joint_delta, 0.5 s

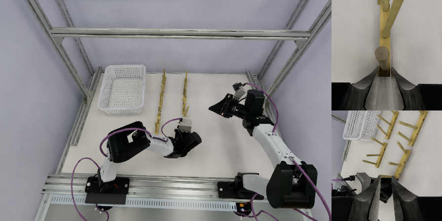R joints 2 68 45 -5 -40 26, 321 -175 217, 65 67 -36, 32 -67 -67, 16. L joints -67 115 58 11 -51 -39, 278 -47 31, 88 -10 -46, -11 -99 0, 18. Camera -181 15 928, 56 3 -83, 4 -100 -1

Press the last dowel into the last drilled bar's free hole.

R500500500500500500499 L500513482513488496482
